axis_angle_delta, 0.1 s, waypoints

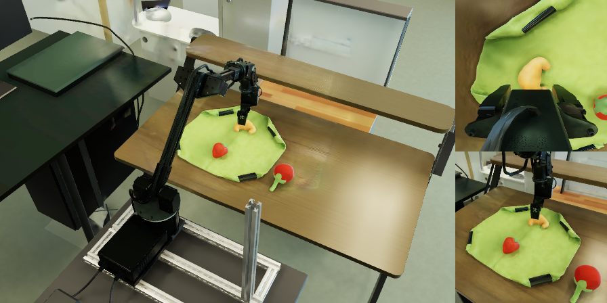R 440 24 51, -2 0 -100, -95 -31 2, 56. Camera -438 -429 858, 62 36 -70, 50 -86 0

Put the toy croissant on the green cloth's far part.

position: -0.4 0.0 -1.2; rotation: 0.36 -0.93 0.03 0.7; gripper: 5.6
